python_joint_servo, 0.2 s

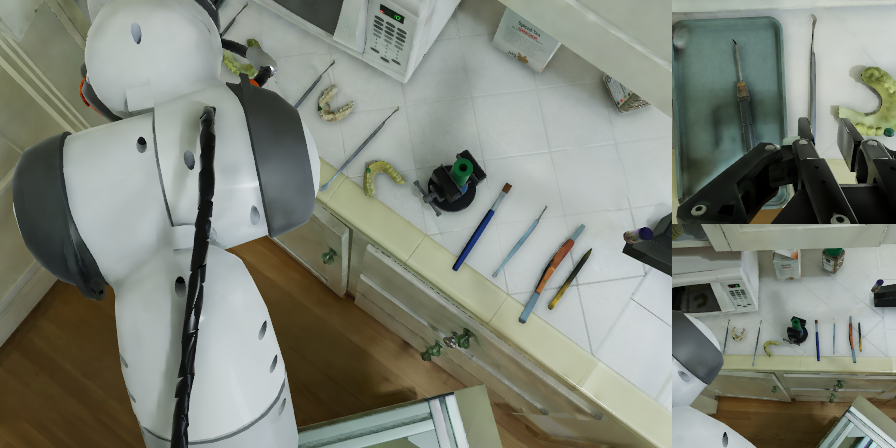R joints -4 46 4 -99 -37 154 -101, 705 -17 74, 22 -22 -95, -74 -67 -1, 25. Camera 109 -94 1107, 23 -5 -97, -23 -97 0
arm.servo_j([-0.065, 0.801, 0.072, -1.730, -0.641, 2.695, -1.771])
arm.gripper.move(0.025)

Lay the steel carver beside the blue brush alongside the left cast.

arm.servo_j([-0.049, 0.638, 0.086, -1.911, -0.641, 2.677, -1.739])
arm.gripper.move(0.066)
